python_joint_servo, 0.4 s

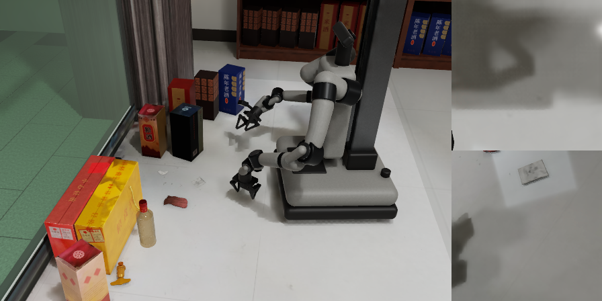R joints 40 37 34 -124 33 33 -52, 405 -295 183, 65 59 -47, 45 -80 -38, 90. L joints -22 36 -60 -92 -49 8 -64, 403 85 67, -5 -7 -100, -78 62 0, 82. Torso joints 45. Base. Camera 519 1656 1379, -1 -83 -56, -100 2 0
right.servo_j([0.704, 0.642, 0.587, -2.162, 0.578, 0.577, -0.901])
right.gripper.move(0.090)
left.servo_j([-0.385, 0.621, -1.050, -1.603, -0.847, 0.134, -1.111])
left.gripper.move(0.082)
torso.move(0.045)
base.move(0.000, 0.000, 0.000)

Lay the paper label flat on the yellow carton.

base.move(0.018, -0.009, -0.010)
